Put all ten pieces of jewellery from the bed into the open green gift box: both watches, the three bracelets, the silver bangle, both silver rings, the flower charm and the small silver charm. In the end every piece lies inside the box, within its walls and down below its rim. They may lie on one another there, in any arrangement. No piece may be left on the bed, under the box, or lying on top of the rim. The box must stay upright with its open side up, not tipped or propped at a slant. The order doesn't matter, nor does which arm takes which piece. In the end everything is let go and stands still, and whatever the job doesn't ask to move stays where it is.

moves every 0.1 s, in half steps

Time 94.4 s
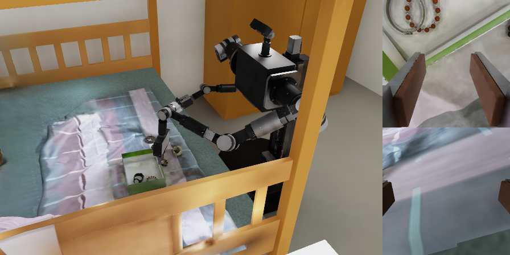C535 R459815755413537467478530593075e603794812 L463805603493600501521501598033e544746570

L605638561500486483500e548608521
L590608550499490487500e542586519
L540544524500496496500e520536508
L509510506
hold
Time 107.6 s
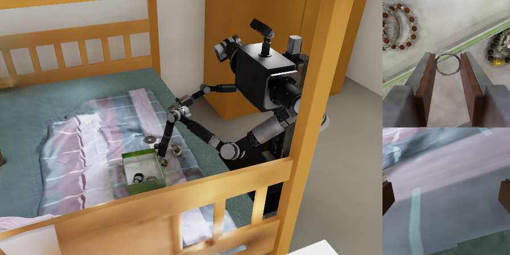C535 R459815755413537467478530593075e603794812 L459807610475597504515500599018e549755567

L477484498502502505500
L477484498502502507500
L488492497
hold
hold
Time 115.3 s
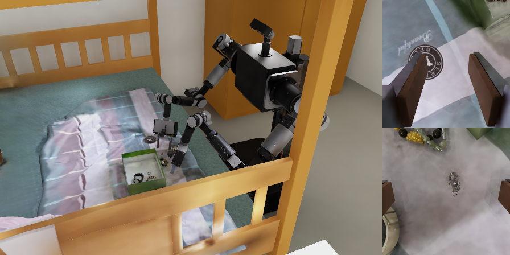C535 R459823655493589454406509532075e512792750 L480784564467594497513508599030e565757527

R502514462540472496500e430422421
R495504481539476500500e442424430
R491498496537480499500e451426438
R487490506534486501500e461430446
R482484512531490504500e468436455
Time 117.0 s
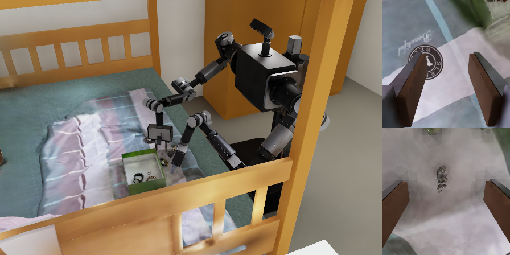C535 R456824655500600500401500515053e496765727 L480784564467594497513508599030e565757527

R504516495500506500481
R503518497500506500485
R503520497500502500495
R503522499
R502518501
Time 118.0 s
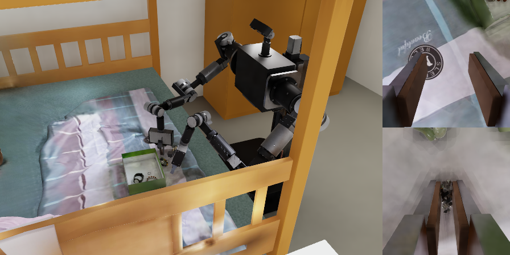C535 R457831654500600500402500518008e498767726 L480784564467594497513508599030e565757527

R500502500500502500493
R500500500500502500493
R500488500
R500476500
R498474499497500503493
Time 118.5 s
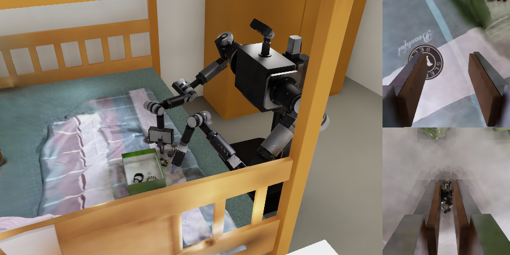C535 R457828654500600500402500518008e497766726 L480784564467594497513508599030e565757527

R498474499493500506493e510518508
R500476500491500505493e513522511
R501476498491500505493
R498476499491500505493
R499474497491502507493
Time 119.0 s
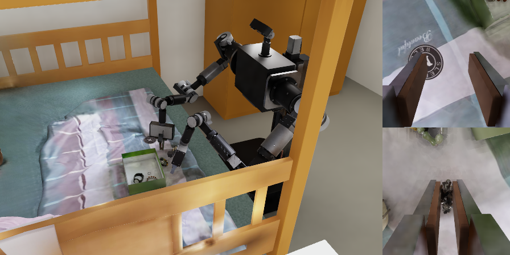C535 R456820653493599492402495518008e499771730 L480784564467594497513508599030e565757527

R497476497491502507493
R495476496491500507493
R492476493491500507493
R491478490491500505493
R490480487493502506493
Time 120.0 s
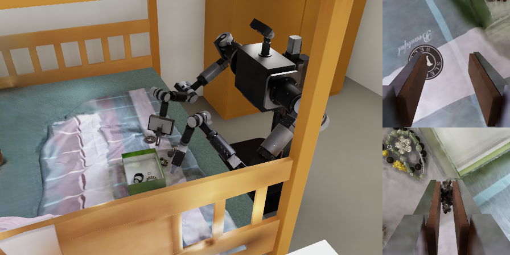C535 R451809647481595475403485520008e499774733 L480784564467594497513508599030e565757527

R487482484493500506493
R486484486493502506493
R486482486491502507493
R489484485491500505493
R489484485491500505493
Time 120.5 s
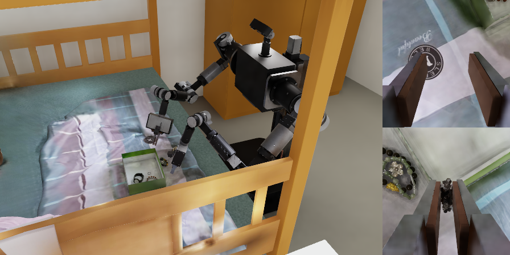C535 R447804642475591468404481521008e499774734 L480784564467594497513508599030e565757527

R486482486493500506493
R492492493
hold
hold
hold
R493508491497500501493e503500499
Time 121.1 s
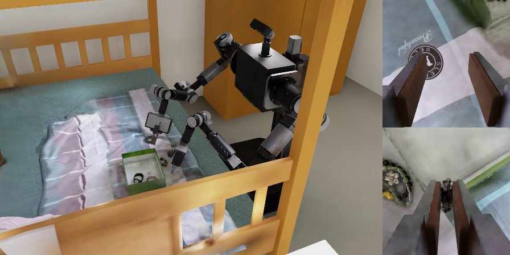C535 R446802641473590466405479522008e499774734 L480784564467594497513508599030e565757527

R476532467495500502493e504496491
R459560445495500502493e504486480
R451576440494500504493e504482474
R454582448494500504493e504482474
R464574465497500503493e504484478
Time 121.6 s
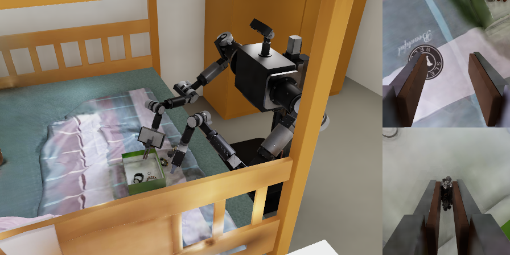C535 R433821627469586460406477523008e500771728 L480784564467594497513508599030e565757527

R481546482499500504493e503490486
R496516494e502496494
hold
hold
hold
hold
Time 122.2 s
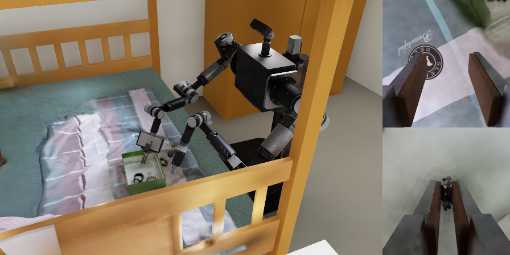C535 R432824625468586460406476523008e500770727 L480784564467594497513508599030e565757527

R500500500500500500524
R500500500500500500524
R500492500500500500510
R500484500
R498490499
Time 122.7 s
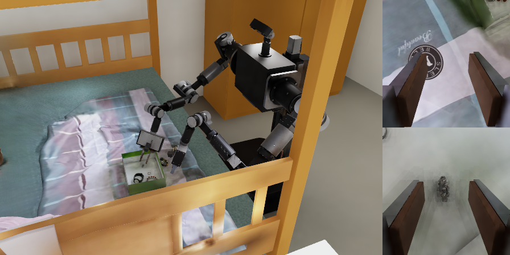C535 R432823625468586460406476523031e500769727 L480784564467594497513508599030e565757527

hold
hold
hold
R503492503503500499500e498496499
R514476508507496498500e494492498
R525458514510488495500e490488498
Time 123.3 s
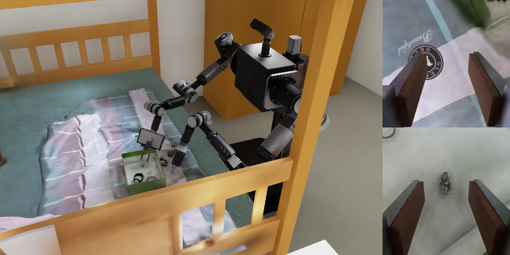C535 R434819627471588463405476519031e499768726 L480784564467594497513508599030e565757527

R534444522515484495500e486484499
R540436529517484496500e483482500
R543434534517482496500e482482502
R541440533516482498500e485484500
R532454528513486499500e487486499
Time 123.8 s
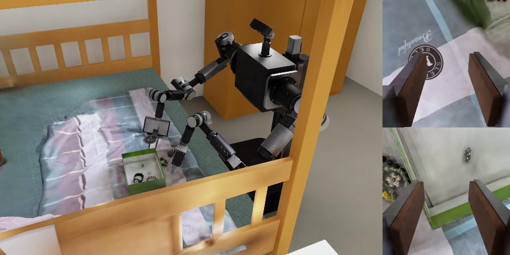C535 R446803636480594473402479500031e495764726 L480784564467594497513508599030e565757527

R519472518507492498500e494492500
R504488506e497498501
hold
hold
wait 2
R515520510508492497500e503504499
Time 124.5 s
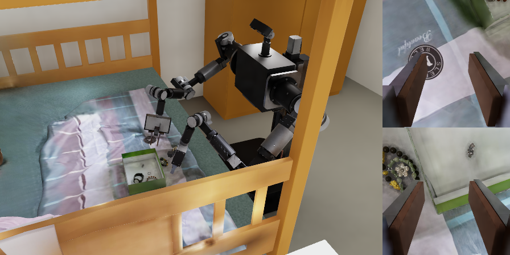C535 R448801638482595476402480496031e494763726 L480784564467594497513508599030e565757527

R547560533523474490500e509510499
R568580550534462485500e511514498
R554560543526470489500e509510499
R521524517509490495500e504506501
R504504501
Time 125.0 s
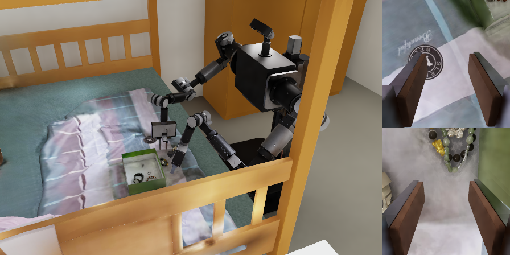C535 R459814646494599492404492472031e496765726 L480784564467594497513508599030e565757527

hold
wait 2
R497510497
R495520496500500496500
R495522496
R496520494500500496500
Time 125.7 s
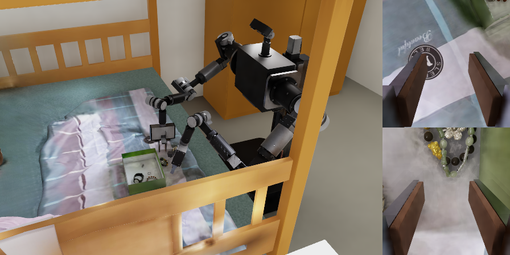C535 R458818645496600491404494473031e496764725 L480784564467594497513508599030e565757527

R497520492
R496520494500500496500
R496522494498500495500
R496522494498502495500
R497522497
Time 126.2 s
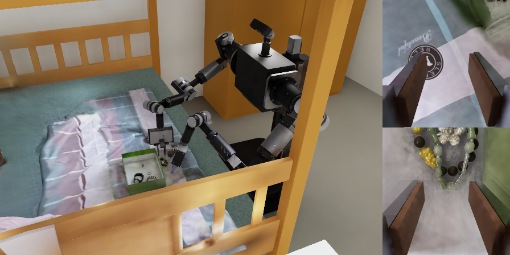C535 R457825643501599490404498474031e496763724 L480784564467594497513508599030e565757527

R496520494500500496500e508492484
R498522495e510494487
R501522496
R500518500
R502512501
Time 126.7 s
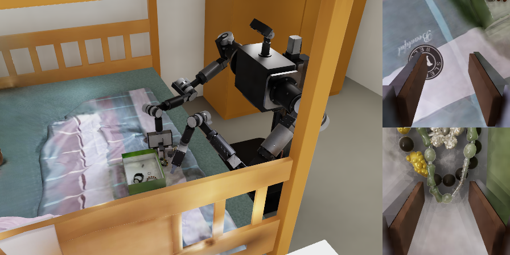C535 R456829643503599490404500474031e498763722 L480784564467594497513508599030e565757527

R502506501500500500469
R500502500500500500469
R500500500500500500479
R500500500500500500481
R500500500500500500481
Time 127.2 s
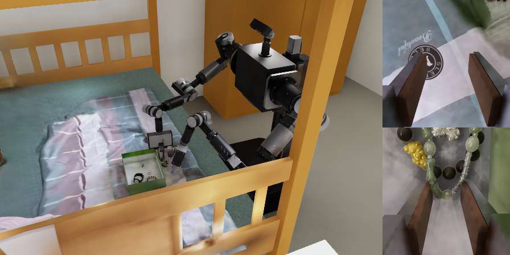C535 R457830643503599490404500474020e498763722 L480784564467594497513508599030e565757527

R500500500500500500481
R500490500
R500480500
R501476498
R500474500
R500476500
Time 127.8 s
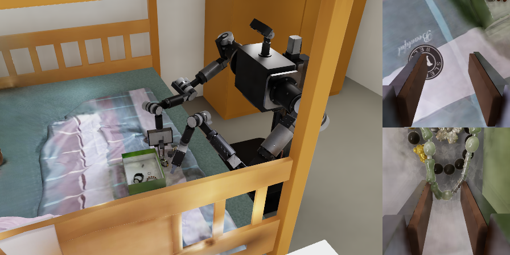C535 R457825643503599490404500474020e497762722 L480784564467594497513508599030e565757527

R502476501
R502476501
R501476498e504494491
R501476498e504492491
R503476499
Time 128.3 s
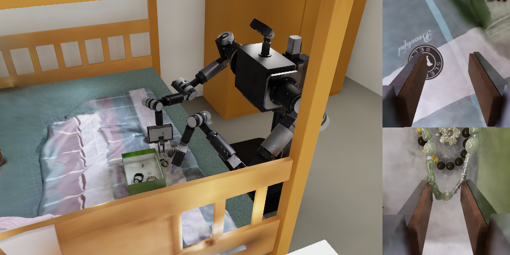C535 R457818643503599490404500474020e497761721 L480784564467594497513508599030e565757527

R500474500
R500476500
R498476499
R498476499
R500476500
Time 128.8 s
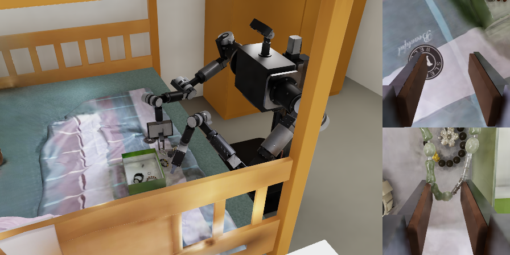C535 R457812643503599490404500474020e496759721 L480784564467594497513508599030e565757527

R501476498
R499486497
R498496499
hold
hold
R483500489495500507490e499500502
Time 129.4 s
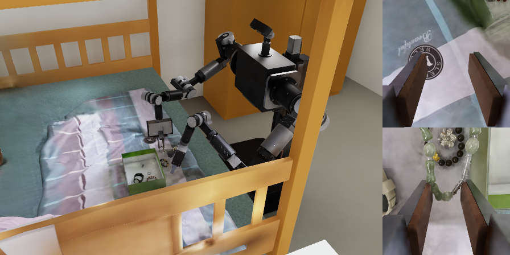C535 R456809642501599489404498474020e495758721 L480784564467594497513508599030e565757527

R444498467487502523490e499508508
R418494457480502535490e497512512
R438492467483500528490e499514513
R478496489494500509490e500504504
hold
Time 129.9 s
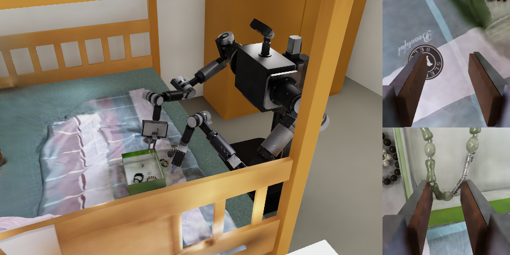C535 R443808635482596477406477476020e495761723 L480784564467594497513508599030e565757527

hold
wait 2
R493512495497500501490e503506503
R478538485491500507490e507520509
R466564478485500511490e512534518
R460578480484500513490e515538521
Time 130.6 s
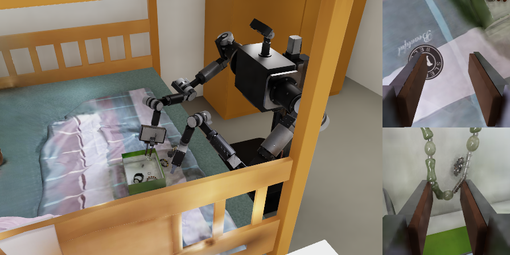C535 R437817630476592468408468478019e497765725 L480784564467594497513508599030e565757527

R466570487485500511490e516536519
R481546495491500505490e510522513
R496520500e503506503
hold
hold
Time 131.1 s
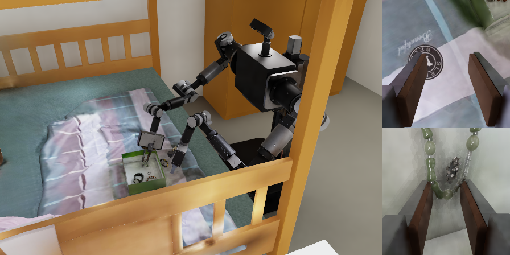C535 R433825629472589464409463480019e499769727 L480784564467594497513508599030e565757527

hold
hold
R500500500500500500514
R500500500500500500512
R500492500500500500505
R500484500
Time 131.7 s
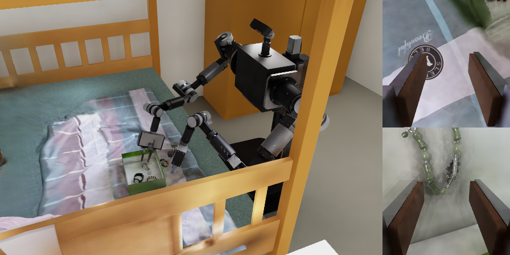C535 R434824629472589464409464480032e499769727 L480784564467594497513508599030e565757527

R498490499
hold
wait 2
R509484499501504498500e501498496
R529448496502512490500e500486485
R551412496502518484500e497470475
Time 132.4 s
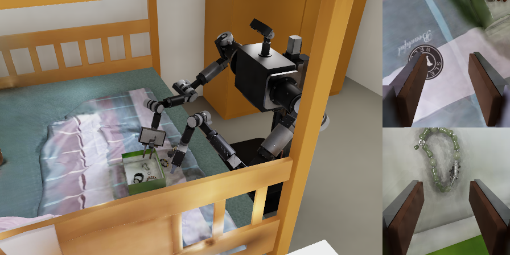C535 R438816629475591467406469486032e498766725 L480784564467594497513508599030e565757527

R558394499505522483500e496464471
R554404504506520485500e499464470
R535436503503512493500e501478481
R513476501e500492494
R502496501
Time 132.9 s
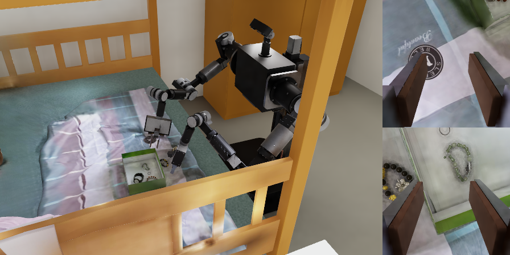C535 R448799630480594473402478497032e498761720 L480784564467594497513508599030e565757527

hold
hold
hold
R523526501501508492500e512510496
R578584505504522474500e540534492
R617618507508530462500e559548491
